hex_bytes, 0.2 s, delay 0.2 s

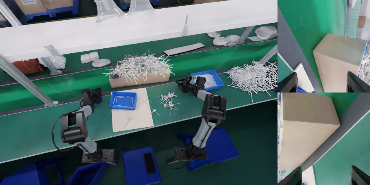R 323 876 625, -63 42 65, 45 88 -14, 55. L -307 871 542, 18 50 85, 4 -86 50, 56. Camera 963, 0 85 53, 100 0 0

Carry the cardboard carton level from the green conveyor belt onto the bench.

8008008008008008007277F880580180A7EC80A710
